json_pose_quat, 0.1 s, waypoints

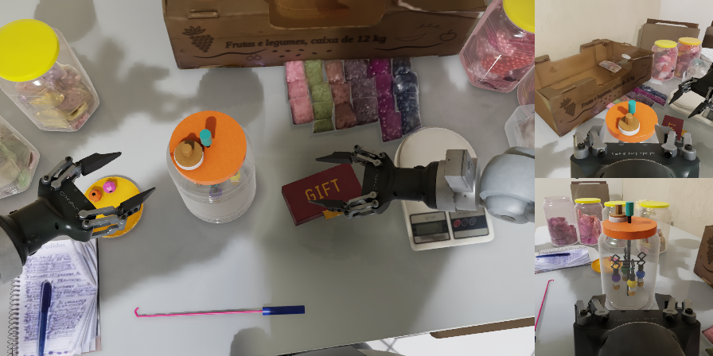R 359 -74 162, 33 85 -41, 93 -36 0, 69. L 366 188 307, 50 -72 -48, -82 -57 0, 69. Camera 100 53 980, 32 -6 -95, -17 -99 0
{"right": {"position": [0.359, -0.074, 0.162], "rotation": [0.307, -0.691, -0.475, -0.449], "gripper": 0.069}, "left": {"position": [0.366, 0.188, 0.307], "rotation": [0.236, 0.762, -0.400, 0.452], "gripper": 0.069}}

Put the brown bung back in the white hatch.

{"done": true}
